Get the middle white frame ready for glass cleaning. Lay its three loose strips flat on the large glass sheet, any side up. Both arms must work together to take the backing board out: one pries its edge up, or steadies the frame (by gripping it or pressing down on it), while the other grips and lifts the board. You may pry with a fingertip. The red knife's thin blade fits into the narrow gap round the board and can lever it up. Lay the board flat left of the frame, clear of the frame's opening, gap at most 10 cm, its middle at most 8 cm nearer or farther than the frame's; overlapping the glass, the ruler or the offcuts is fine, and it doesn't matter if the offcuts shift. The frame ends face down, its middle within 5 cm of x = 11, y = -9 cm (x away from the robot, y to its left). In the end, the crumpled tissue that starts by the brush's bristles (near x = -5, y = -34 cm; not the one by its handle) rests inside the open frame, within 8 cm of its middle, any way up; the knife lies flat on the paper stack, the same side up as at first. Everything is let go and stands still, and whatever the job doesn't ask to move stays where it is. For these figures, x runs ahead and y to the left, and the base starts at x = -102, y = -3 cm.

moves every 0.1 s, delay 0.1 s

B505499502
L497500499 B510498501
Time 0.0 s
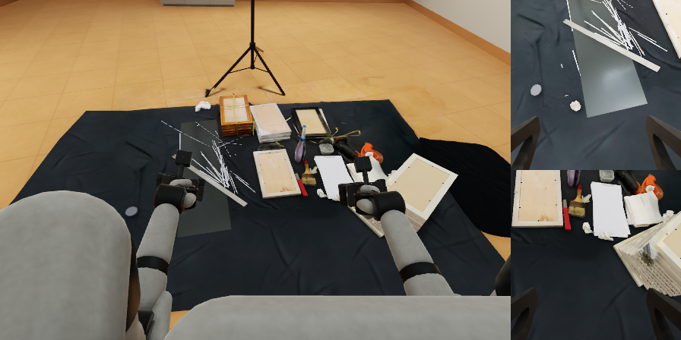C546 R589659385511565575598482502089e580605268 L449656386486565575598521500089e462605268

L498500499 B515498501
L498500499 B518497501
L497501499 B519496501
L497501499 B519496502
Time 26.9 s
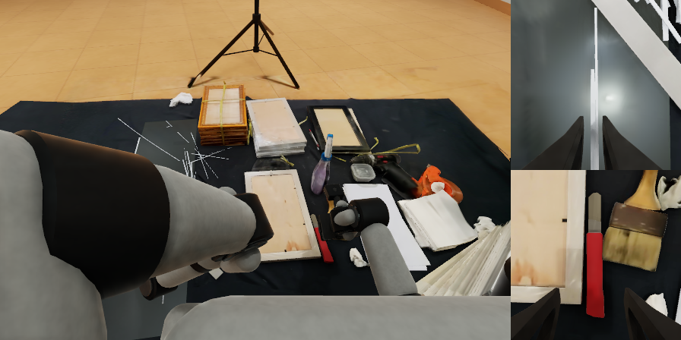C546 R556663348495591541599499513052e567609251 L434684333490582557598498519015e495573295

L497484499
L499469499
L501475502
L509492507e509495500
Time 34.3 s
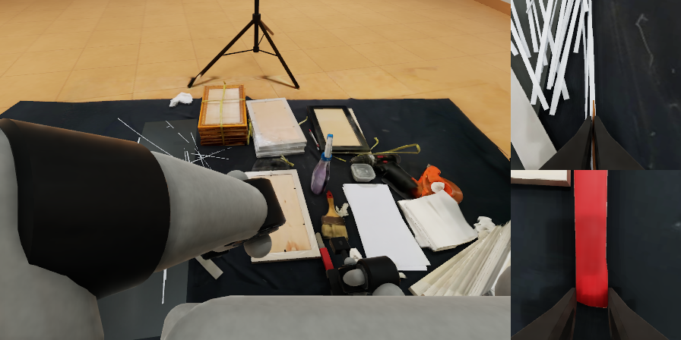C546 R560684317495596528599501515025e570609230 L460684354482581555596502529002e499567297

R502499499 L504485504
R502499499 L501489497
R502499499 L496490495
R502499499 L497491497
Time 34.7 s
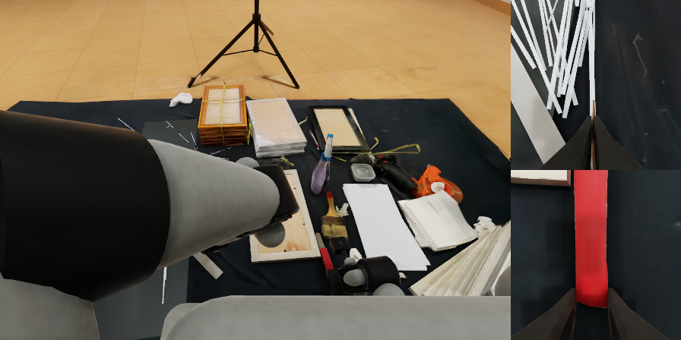C546 R560684317495596527599501515025e570609230 L459677355482581556596501529002e502563298

L499493497
L501494497
L501494497
L500493498
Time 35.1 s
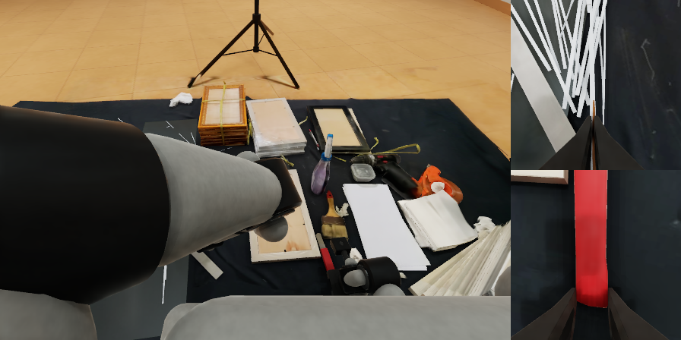C546 R560684317495596528599501515025e570609230 L457675354481581556596501530002e503560298

L500494498
L502496498
L504499498
L505501498
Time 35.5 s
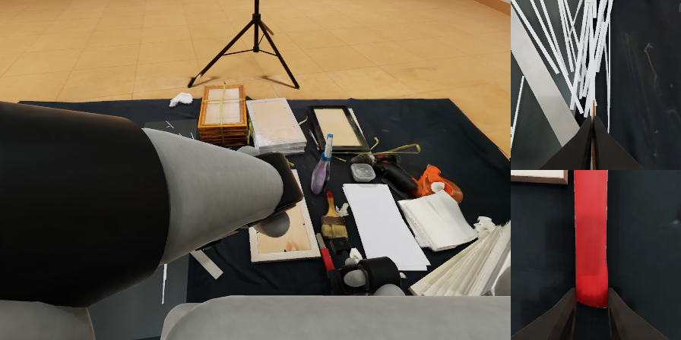C546 R560684317495596528599501515025e570609230 L455673354481581556596502530002e503559299

L504501498
L504500498
L504500498
L503500499
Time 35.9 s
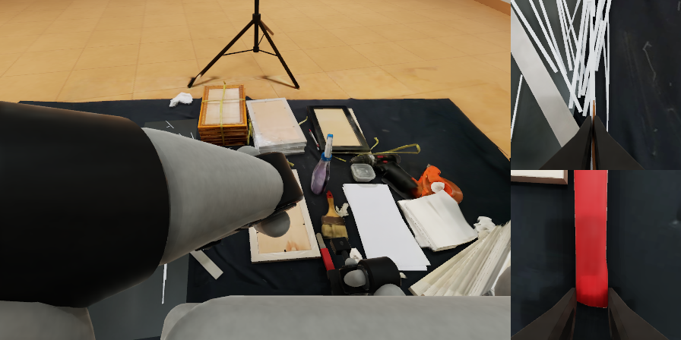C546 R560684317495596528599501515025e570609230 L456673354482581556596501529002e503559299

hold
hold
hold
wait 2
R500500500500500500514 L489501494
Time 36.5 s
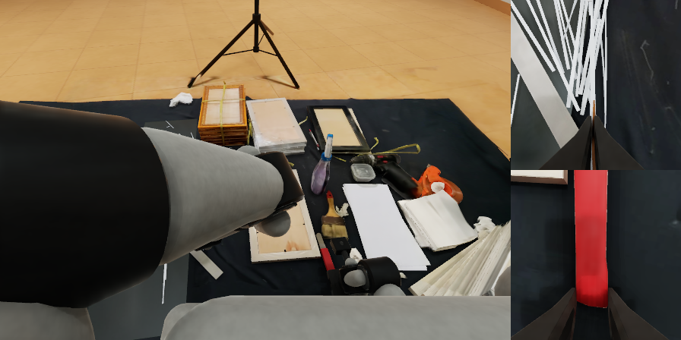C546 R560684317495596528599501515025e570609230 L456673354483581556596501529002e503559299

R500500500500500500514 L478503488500501500498
R500500500500500500510 L468502483500502501498
L460499481500502502498
L466500482e497512498
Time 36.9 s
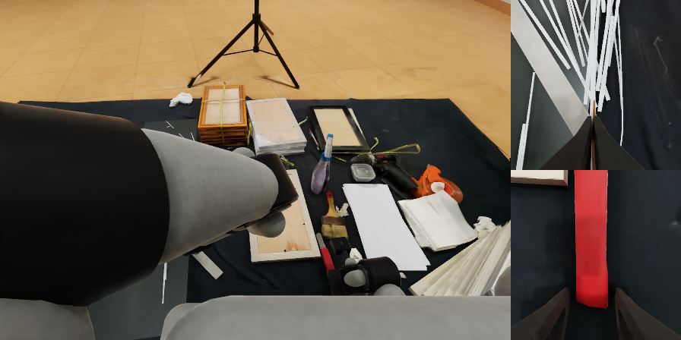C546 R560684317495596528599501515037e570609230 L450673350485581557597499526002e501560299

R499500506503500500500 L469500484500502501498e497513497
R498499513506500500500 L470500484
R497500515506500501500 L469499484500502500498
R497501515506500501500 L465501484
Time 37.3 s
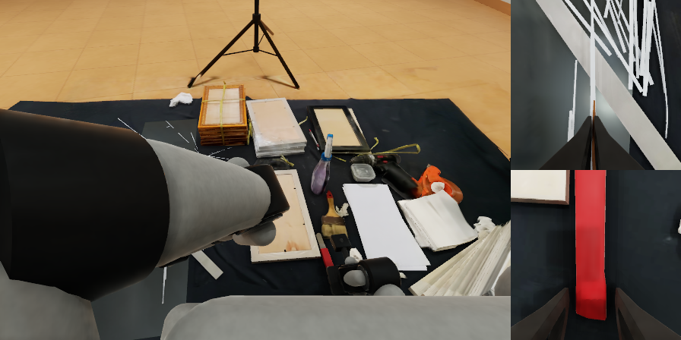C546 R560684320495594533599500515037e570609230 L438673343488582556598500522002e498564298

R497500517507500501500 L460504482500502501498
R497499517507500501500 L466506483e486521494
R496499519508500502500 L472513488e486524492
R495500522510500502500 L478522489
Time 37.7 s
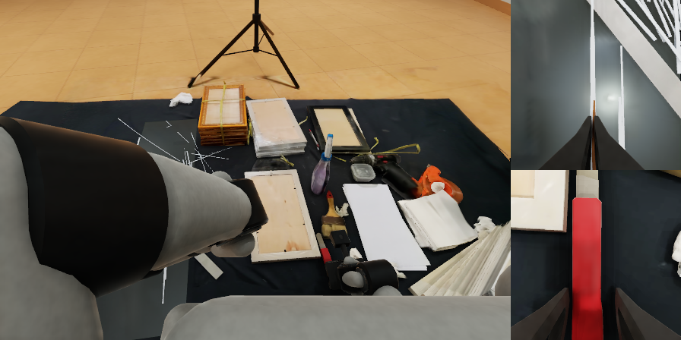C546 R560684326494590543599499514037e570609230 L425675337488582556598500520002e492570297

R495499525511500502500 L490526491
R494499525510500502500 L490519493
R495499516506499502462 L493507500501500502514
R496499506502499501462 L496500503501500502513
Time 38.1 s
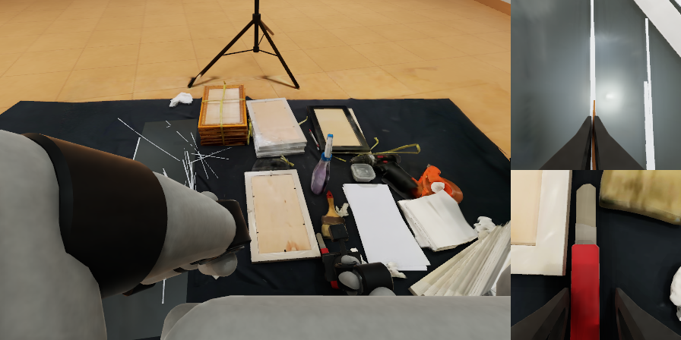C546 R559684335493583555599499514030e569610232 L422684333490583555598498520003e487577295

R497500501500499501477 L495498503501500502510
R497500501500499501477 L496498503
R497500501500499501477 L496498503
R497500501 L496498502
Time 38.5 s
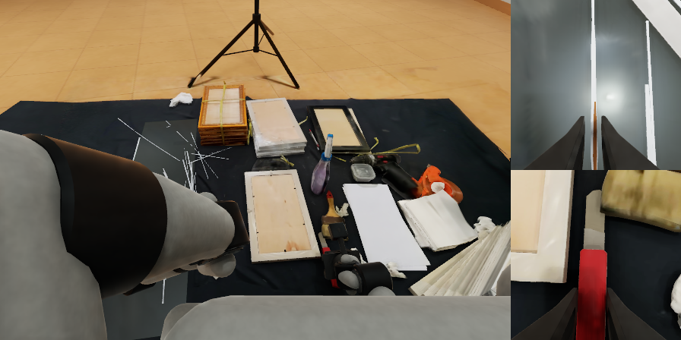C546 R559684336493583556599499514023e568610232 L422684334490582556598499520014e487577295

R498490500 L497489502
R499480500 L498481501
R499465501 L499471501
R499459500 L505467504
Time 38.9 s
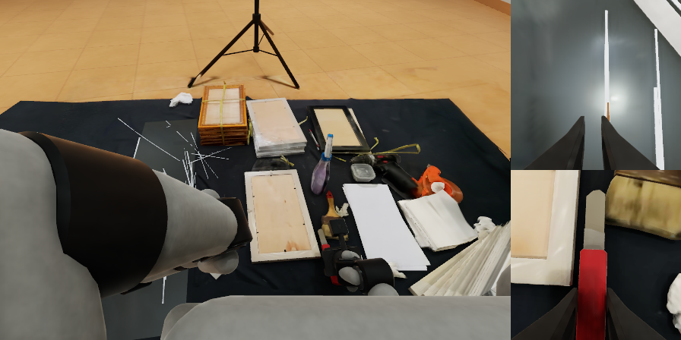C546 R558678337492582556599500514023e568610232 L419679333486582556598502521014e488576296

R501474498 L507480503
R502492498 L505493503e507497500
R503502495 L505501499e504502498
R503501496 L505502498
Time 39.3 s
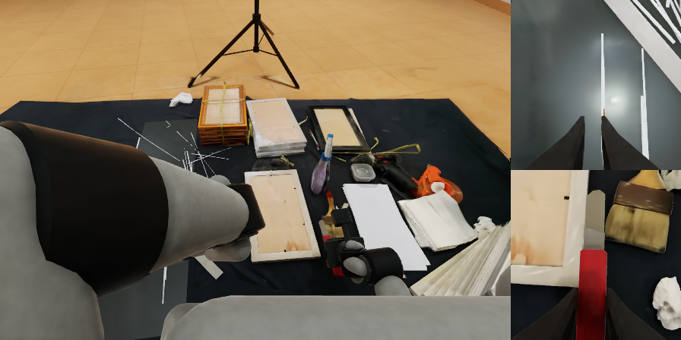C546 R557669337491582557599501515023e569609231 L419672335487581557598502520014e492571297

R502501497 L502500499
R502501497
R502500498
hold
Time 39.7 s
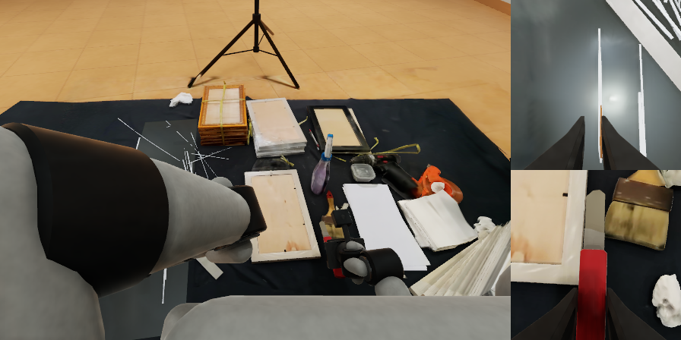C546 R557670337491582556599501515023e569609230 L420673334488582556598501520014e493572297

hold
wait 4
L499499501e500500500
L494497503501499501500e499501500
L487495507501497502500e498503499
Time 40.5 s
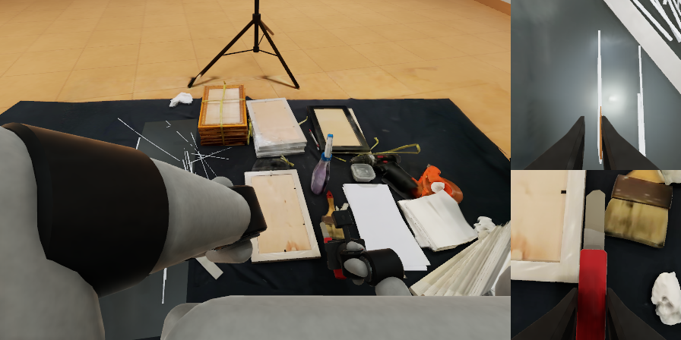C546 R558670336491582556599500515023e570609230 L420672335488581557598501520014e493572297

L481493509501495502500e497506499
L477491513502494503500e496508498
L473489515502493504500e495510497
L474488518502493503500e494511497
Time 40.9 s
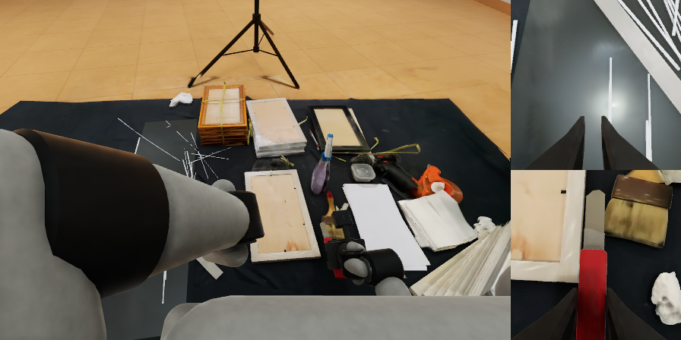C546 R558670336491582556599500515023e570609230 L414668342484579559597501525014e492574297

L478488522503493502500e494512496
L483489525504494501500e494513495
L491491527503495499500e494515494
L500494529502496497500e495515493
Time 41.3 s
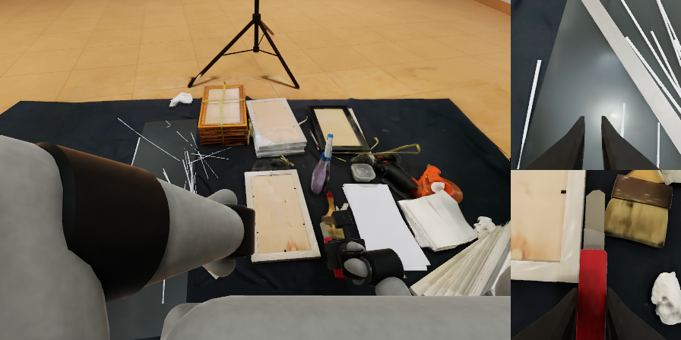C546 R558670336491582556599500515023e570609230 L407662355478575562594500533014e490579295

L511496532502497495500e496515492
L523501531501499493500e497516491
L535506528500501491500e498516490
L546510524498502489500e499516489
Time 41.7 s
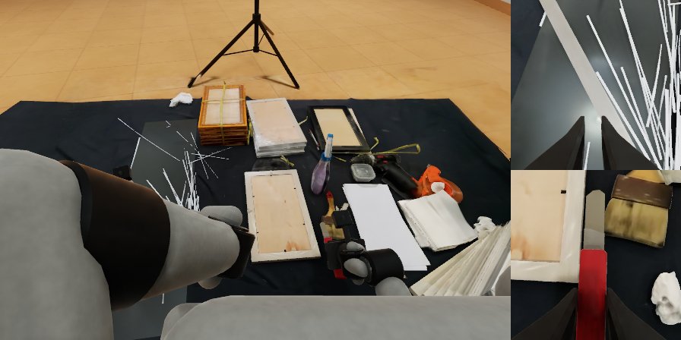C546 R558670336491582556599500515023e570609230 L416659371485574566593489534014e489585293

L556514519496504488500e499516488
L566516514494507488500e500515487
L573519505492508487500e501514487
L577520496490509487500e501514486
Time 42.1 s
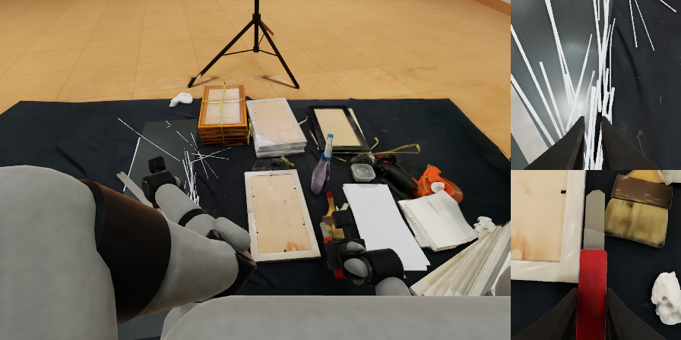C546 R558670336491582556599500515023e570609230 L443662382505577563593473526014e489590288

L579520488489511487500e501513485
L578519480489512488500e502512485
L575518473488512490500e503511485
L570516468488511491500e503510486
